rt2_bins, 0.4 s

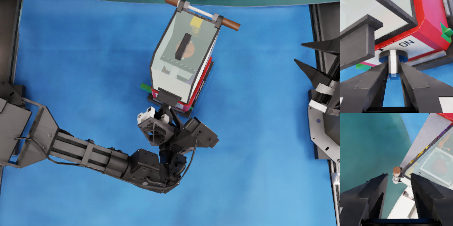R 73 -245 290, 59 53 -61, -80 32 -50, 24. L 24 2 66, 87 0 -50, -36 -68 -64, 10. Camera -153 3 790, 22 -1 -97, 1 -100 1

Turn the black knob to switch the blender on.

0 128 128 128 128 128 128 161 128 127 127 181 124 113 235
